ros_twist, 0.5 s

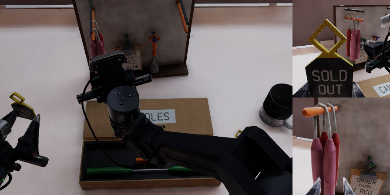R 481 107 178, 95 31 -3, 31 -95 5, 27. L 312 250 213, 97 -25 -2, -25 -97 1, 44. Camera 4 -1 721, 58 2 -82, 2 -100 -1

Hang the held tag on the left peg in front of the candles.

right_twist: {linear: {x: -0.111, y: -0.119, z: 0.031}, angular: {x: 0.10, y: -0.06, z: 0.94}}
right_gripper: {position: 0.028}
left_twist: {linear: {x: 0.030, y: -0.204, z: -0.011}, angular: {x: 0.01, y: 0.00, z: -1.11}}
left_gripper: {position: 0.000}
